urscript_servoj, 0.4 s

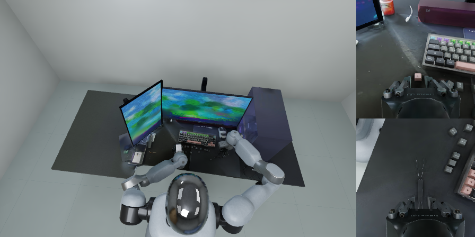R joints -1 43 -58 73 -4 -5 -70, 499 -298 16, -4 11 -99, 95 32 0, 28. L joints 44 -72 25 -89 -72 20 -69, 562 58 12, 70 11 -71, 15 -99 0, 31. Camera -105 38 1426, 55 2 -83, 8 -100 3
servoj([-0.0189, 0.7580, -1.0056, 1.2679, -0.0680, -0.0797, -1.2159]) # right
rq_move(184) # right
servoj([0.7673, -1.2491, 0.4278, -1.5583, -1.2544, 0.3427, -1.2081]) # left
rq_move(177) # left

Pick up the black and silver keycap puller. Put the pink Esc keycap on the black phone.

servoj([-0.0290, 0.7694, -1.0094, 1.2519, -0.0697, -0.0719, -1.2071]) # right
rq_move(186) # right
servoj([0.7640, -1.2553, 0.4323, -1.5358, -1.2454, 0.3339, -1.1932]) # left
rq_move(178) # left
